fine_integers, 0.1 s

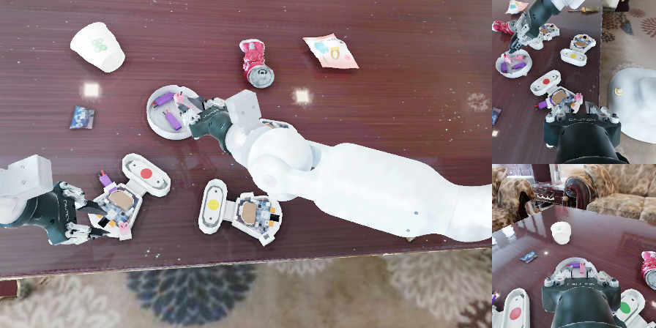R 658 119 70, 71 41 -58, 49 -87 -1, 26. L 418 266 72, 9 -56 -82, -99 -15 0, 34. Camera 156 200 866, 41 -21 -89, -10 -98 19
65817,11947,6997,-25076,-6584,-13000,2639,41835,26553,7205,20308,-17443,6403,3400

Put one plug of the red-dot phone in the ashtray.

65811,11955,7000,-25061,-6571,-13015,2295,41827,26567,7196,20303,-17449,6421,3500
